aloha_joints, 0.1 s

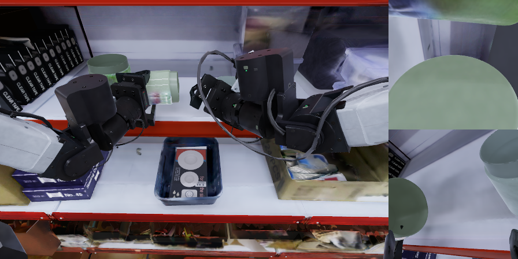R joints 50 80 43 18 22 45, 320 -25 98, 85 43 -31, 19 -79 -58, 98. L joints -36 81 24 56 -21 -92, 355 129 104, 97 -26 -1, 1 3 100, 80. Camera -73 6 332, 77 2 -64, 2 -100 0
[-0.624, 1.413, 0.425, 0.979, -0.359, -1.606, 0.82, 0.872, 1.402, 0.753, 0.309, 0.381, 0.787, 0.99]

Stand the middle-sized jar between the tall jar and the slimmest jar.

[-0.624, 1.413, 0.425, 0.979, -0.359, -1.606, 0.41, 0.915, 1.442, 0.764, 0.395, 0.420, 1.050, 1.00]
